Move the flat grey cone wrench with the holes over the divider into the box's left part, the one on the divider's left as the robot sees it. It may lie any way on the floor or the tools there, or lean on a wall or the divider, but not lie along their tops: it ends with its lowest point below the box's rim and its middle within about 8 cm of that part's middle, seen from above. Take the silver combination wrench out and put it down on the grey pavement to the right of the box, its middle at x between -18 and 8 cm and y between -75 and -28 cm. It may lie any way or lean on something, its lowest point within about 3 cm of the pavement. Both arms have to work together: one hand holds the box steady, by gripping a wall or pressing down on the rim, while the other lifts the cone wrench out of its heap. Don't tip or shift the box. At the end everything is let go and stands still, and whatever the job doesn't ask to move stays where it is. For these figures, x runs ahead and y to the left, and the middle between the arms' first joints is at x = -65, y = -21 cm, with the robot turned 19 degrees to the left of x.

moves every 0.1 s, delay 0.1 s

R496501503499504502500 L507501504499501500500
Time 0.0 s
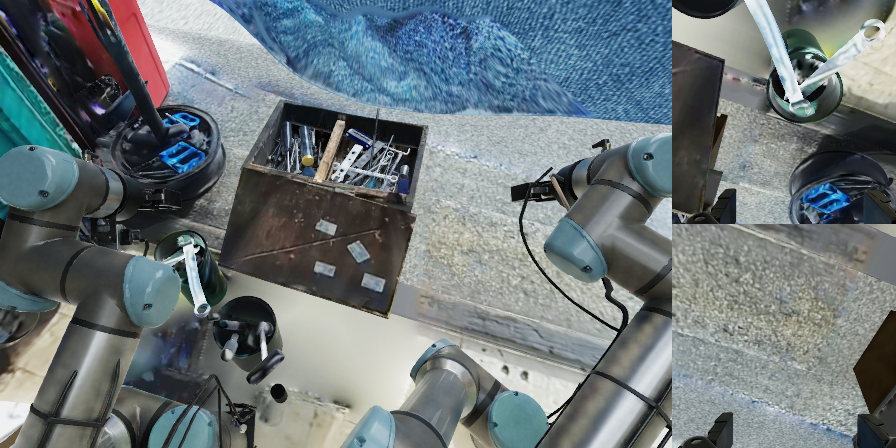C557 R598657374501587549400503497088 L413658369498587549400501495088

R492502506497508504500 L514502508498502501500
R483504514494516508488 L532504519494505501492
R475505521492524512489 L547505529492507502492
R468506527489531515480 L561507538489510503485
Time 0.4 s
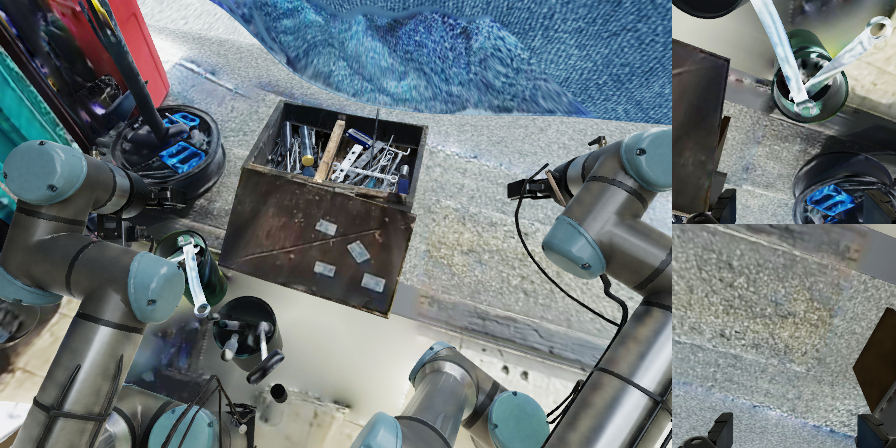C557 R596658375501588547400500503088 L416658371499588547400500497088

R463507531488535517480 L571508544487511503485
R460508534487538518479 L577509547486512504486
R458508535486539519483 L581509549486513504486
R457509535486539519479 L583510550486513503486
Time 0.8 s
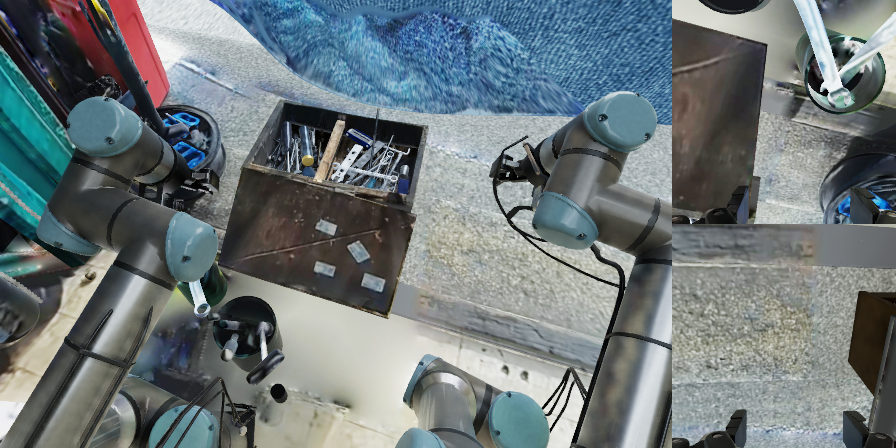C557 R588659382500593538406488531069 L431660382500593538400498505073

R456509535485540519483 L584510550486513503486
R456510535485540519480 L584510550486513503485
R456510535485540519483 L584511550485513504486
R456511535486540520482 L583511550485513504486
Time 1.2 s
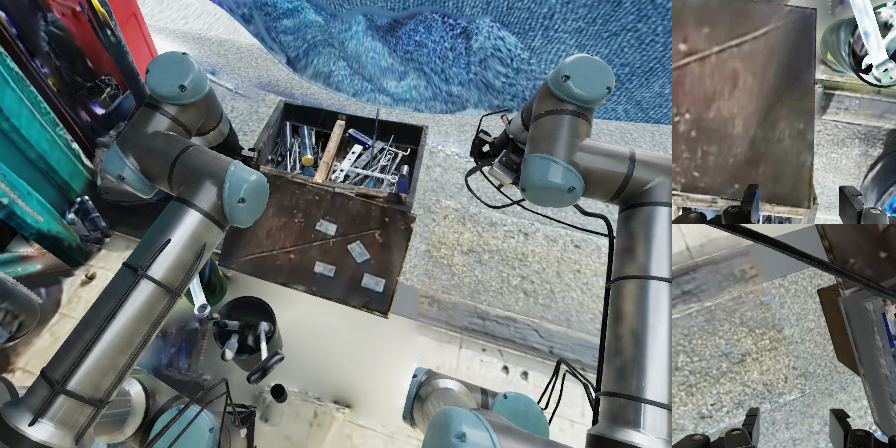C557 R577662390496596526424480562052 L451662395501596526401497517059

R456512535486540520485 L583512550485513504487
R456513535486540520485 L582514550486513503488
R456514535485540520488 L582515549486512503488
R456517535485540520488 L580519548487512503490
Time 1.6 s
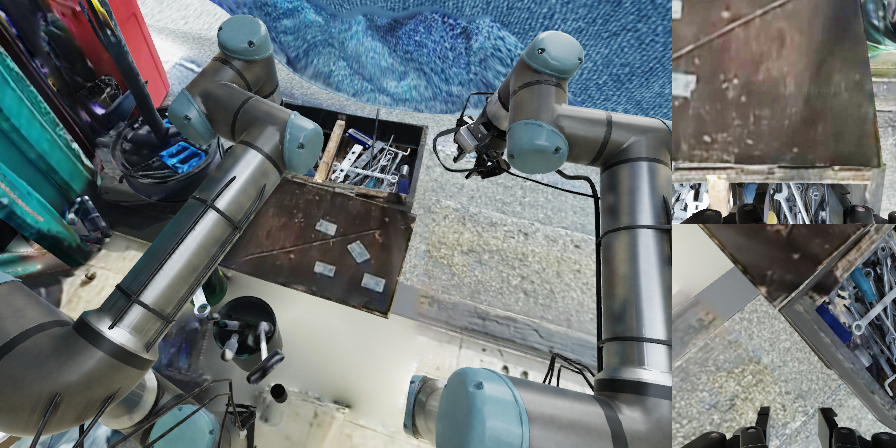C557 R567664398487598517453479586037 L470665407501599514404497527046

R456518535485540520491 L579522547487511503491
R456522535485540520494 L575527545489510503495
R456524535486539520500 L571531543490509502500
R460524532487536518500 L562531537491508502500
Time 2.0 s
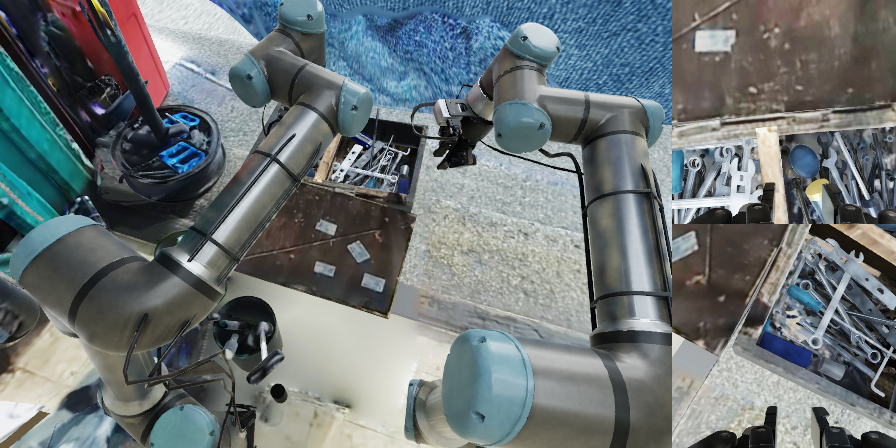C557 R556669406475596511487486598027 L489670419499600503407498536036

R464522529488532516500 L554530532493507502500
R471518523491525513500 L541525524494505501500
R478515518493520510500 L531520518496504501500
R485510512495513506500 L520513512497502500500
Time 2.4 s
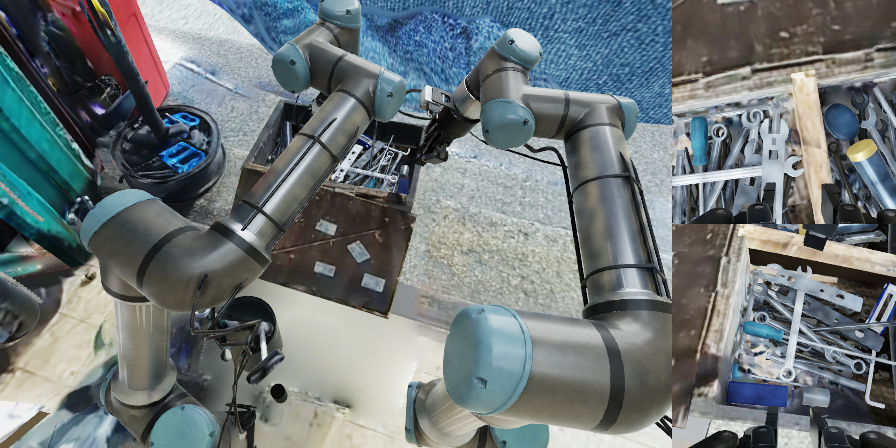C557 R547674413465593510516496599026 L502677428498600497409499542035

R491507507497508504500 L513508507
R495504504498504502500 L507504504
R497502502 L504502502
R498501501 L502501501
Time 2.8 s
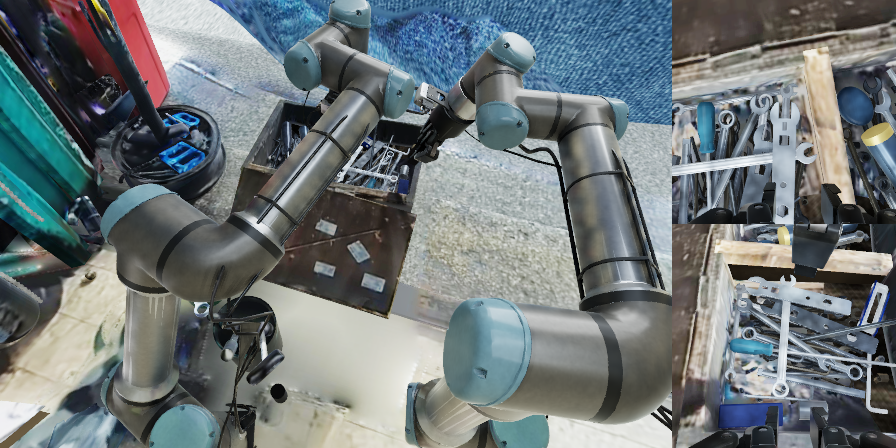C557 R544676415463592510524500597026 L505680430498600495410500543035

hold
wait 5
R503503501 L502505500
R505506502 L505510501500501501500
R509513504 L509521503
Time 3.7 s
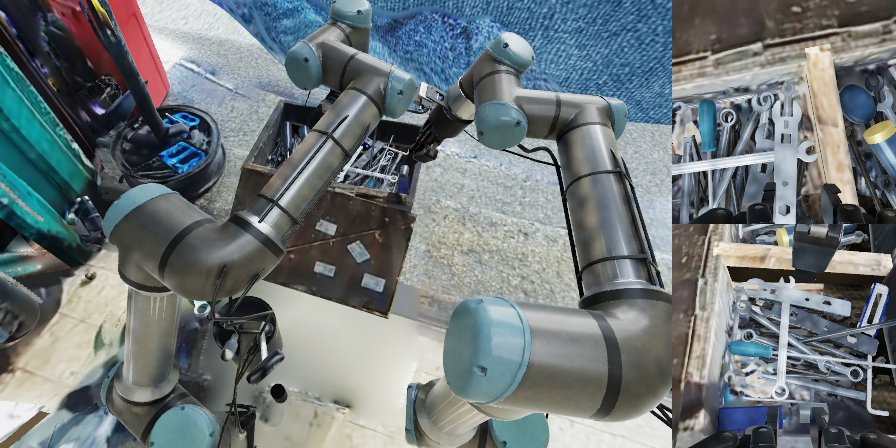C557 R544676416462592509525500597026 L506680430498600495410501543035

R513519505500501500500 L512530504500502501500
R512522505 L511534504
R510522504 L508535503
R507519502 L505529502
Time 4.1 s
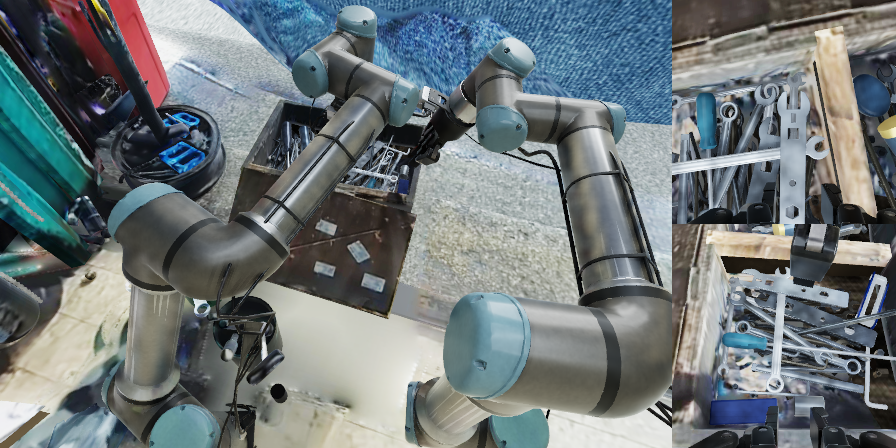C557 R546680417462592509525500597026 L509686431497600495410500544035

R504515501 L503523501
R503510501 L501516501
R502506500 L500510501
R501504500 L500506500
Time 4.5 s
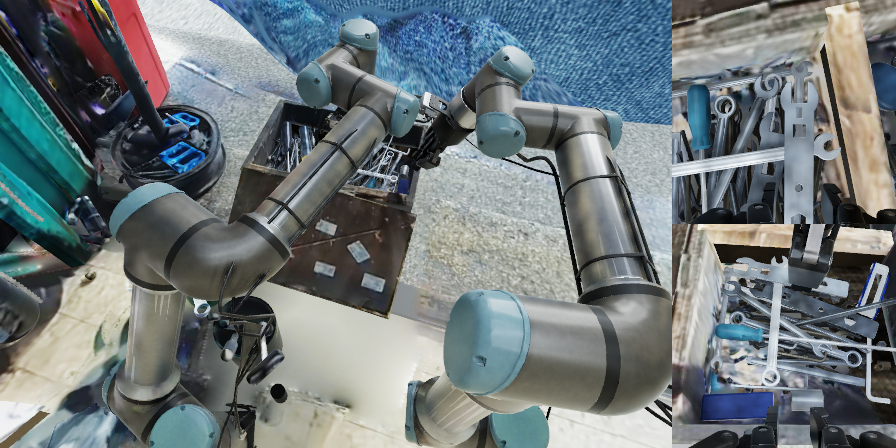C557 R547683417462592510525500597026 L510692431497600495411500545035

R501503500 L500503500
R501502500
hold
hold
